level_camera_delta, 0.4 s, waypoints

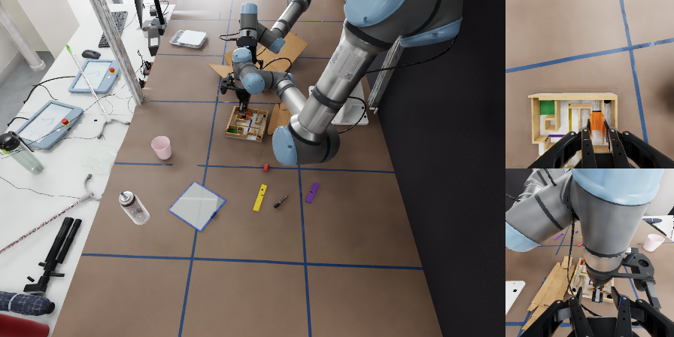R -29 853 1071, -3 71 -71, -100 0 4, 62. L -45 989 1011, 0 100 0, 22 0 98, 28. Camera 1020, 0 82 57, 100 1 0

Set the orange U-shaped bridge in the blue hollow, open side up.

R500500500500500500501 L500506501500500500472
